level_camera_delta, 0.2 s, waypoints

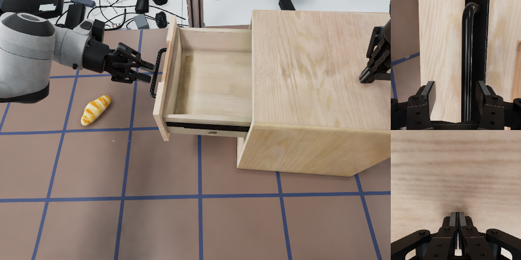R 341 440 323, 0 100 1, 0 1 -100, 1. L -158 541 425, 90 43 -9, 43 -90 0, 42. Camera 791, -4 91 42, 100 5 0

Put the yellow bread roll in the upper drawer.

R501509499500500501499 L471487504505505512504
